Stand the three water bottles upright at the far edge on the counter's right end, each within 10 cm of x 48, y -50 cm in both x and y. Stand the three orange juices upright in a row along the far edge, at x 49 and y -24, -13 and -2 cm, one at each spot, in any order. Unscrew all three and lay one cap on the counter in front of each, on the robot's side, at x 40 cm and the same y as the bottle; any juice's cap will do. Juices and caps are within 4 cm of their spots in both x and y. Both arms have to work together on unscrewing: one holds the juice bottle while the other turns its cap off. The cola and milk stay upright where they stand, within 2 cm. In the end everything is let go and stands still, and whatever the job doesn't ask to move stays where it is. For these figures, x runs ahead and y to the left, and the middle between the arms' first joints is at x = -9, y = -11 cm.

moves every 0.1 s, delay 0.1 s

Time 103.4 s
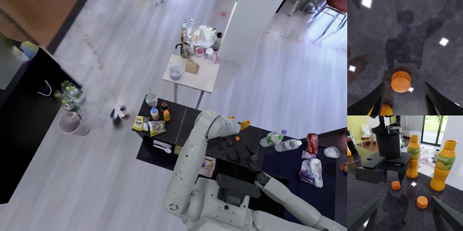C572 R612809284462517591592499538072e702764159 L589827312500600500401501487055e525685295

L484463508
L477470509e467481494
L472475511e466483494
L467481512
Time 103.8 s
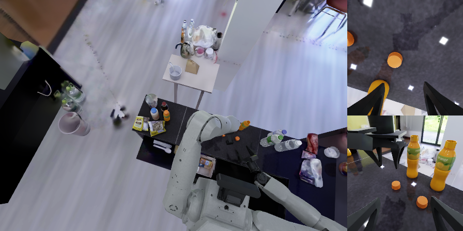C572 R612809284462517591592499538072e702764159 L582815314501600500401501487055e516677292

L465485512
L468486511
L468487511
L468487511500499499500
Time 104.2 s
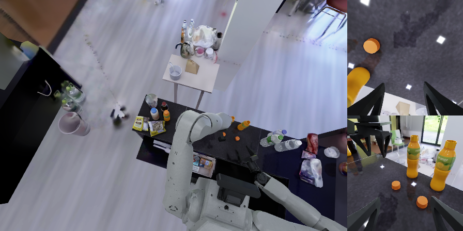C572 R612809284462517591592499538072e702764159 L568811319500600500401500487055e504673290

L468487511
L468486512
L468487511500499499500e460498496
L468487511e457499496
